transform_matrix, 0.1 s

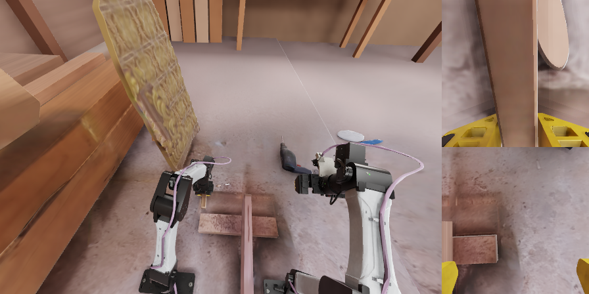R 277 -281 308, 44 0 -90, -1 -100 0, 94. L 379 144 14, 2 1 -100, 4 -100 -1, 25. Camera -59 37 842, 69 4 -72, 7 -100 1
right matrix: 0.899 -0.011 0.438 0.277 -0.011 -1.000 -0.004 -0.281 0.438 -0.002 -0.899 0.308; gripper: 0.094
left matrix: 0.999 0.037 0.019 0.379 0.036 -0.999 0.013 0.144 0.020 -0.012 -1.000 0.014; gripper: 0.025

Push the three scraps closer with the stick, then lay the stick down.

right matrix: 0.899 -0.012 0.439 0.277 -0.012 -1.000 -0.004 -0.281 0.439 -0.002 -0.899 0.308
left matrix: 0.999 -0.049 0.003 0.377 -0.049 -0.999 0.003 0.117 0.003 -0.004 -1.000 0.014
